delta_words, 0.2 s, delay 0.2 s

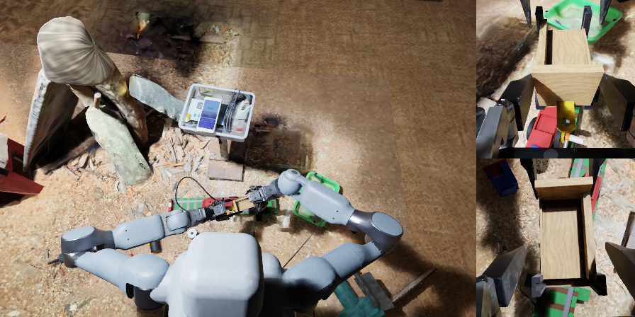R 51 1266 324, -52 86 -4, -31 -14 94, 74. L -15 1281 306, 79 51 34, 31 15 -94, 57. Camera 1568, 0 92 40, 100 0 0

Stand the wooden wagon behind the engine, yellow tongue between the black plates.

R left 5 down 7 tipaway 0 open 1 L right 0 close 41
